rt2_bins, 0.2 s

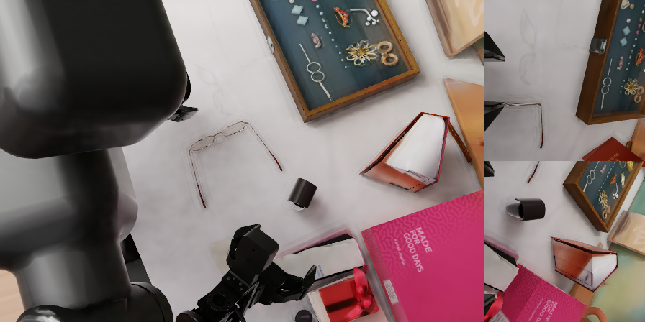R 248 -188 166, 71 33 -63, 55 -81 20, 107. L 152 127 99, 63 -14 -76, 12 -96 27, 43. Camera 155 -214 1190, 6 18 -98, 95 -31 0

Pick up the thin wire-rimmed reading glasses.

0 128 131 129 124 127 137 0 120 121 122 123 134 131 192
